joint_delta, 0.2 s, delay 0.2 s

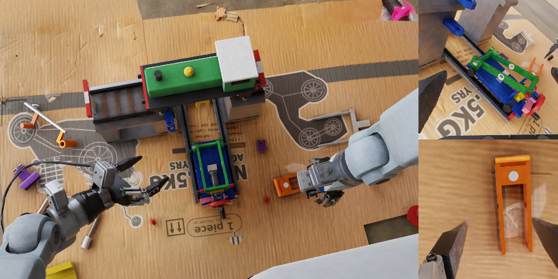R joints 17 55 -129 98 53 -13 6, 256 -221 57, 3 16 -99, 100 3 4, 68. L joints 64 -45 8 -72 -51 -5 47, 365 132 146, 38 -86 -35, -71 -51 49, 101. Camera 110 65 1206, 26 -6 -96, -22 -98 0

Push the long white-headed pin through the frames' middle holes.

R495519516490506494501501
